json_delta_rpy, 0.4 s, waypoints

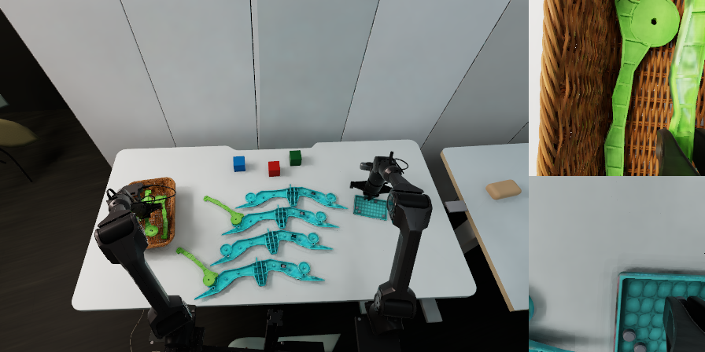R 435 -385 35, 0 -1 -100, -26 -97 1, 9. L 398 490 63, 25 2 -97, 18 -98 2, 16. Camera -147 49 1095, 56 -2 -83, -6 -100 -2

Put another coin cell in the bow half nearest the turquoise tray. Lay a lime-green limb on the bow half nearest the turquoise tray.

{"right": {"position": {"x": 15.3, "y": 34.6, "z": 16.4}, "rotation": {"roll": 0.4, "pitch": -0.7, "yaw": 15.8}, "grip": 0.00}, "left": {"position": {"x": 9.1, "y": -28.2, "z": 42.8}, "rotation": {"roll": -1.3, "pitch": 1.5, "yaw": 0.8}, "grip": 0.00}}
